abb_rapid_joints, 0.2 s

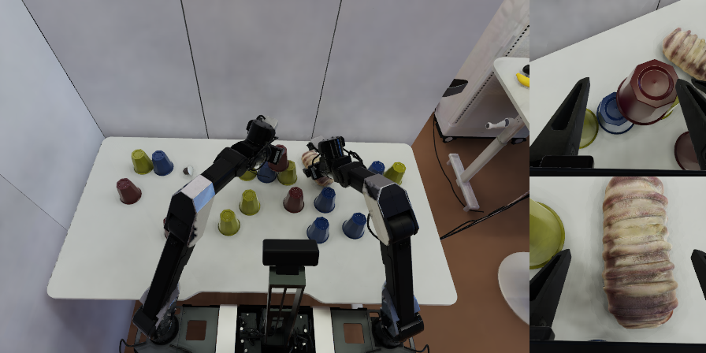R joints 22 125 -91 12 -3 -6, 497 -142 65, 65 18 -74, 41 -90 13, 97. L joints -35 129 -122 27 8 -5, 486 21 175, 72 -36 -59, -44 -90 0, 72. Camera -149 50 962, 55 -1 -83, 1 -100 2
T_ROB_R: MoveAbsJ [22.2,125.0,-91.4,12.2,-3.5,-6.4], vmax, fine, tool0;
T_ROB_R: g_MoveTo 96.5;
T_ROB_L: MoveAbsJ [-35.3,129.1,-122.4,27.5,8.4,-4.5], vmax, fine, tool0;
T_ROB_L: g_MoveTo 71.6;

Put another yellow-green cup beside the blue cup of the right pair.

T_ROB_R: MoveAbsJ [25.1,121.0,-91.3,16.2,-4.5,-4.8], vmax, fine, tool0;
T_ROB_R: g_MoveTo 97.2;
T_ROB_L: MoveAbsJ [-31.5,126.6,-120.9,30.5,5.5,-3.0], vmax, fine, tool0;
T_ROB_L: g_MoveTo 71.7;
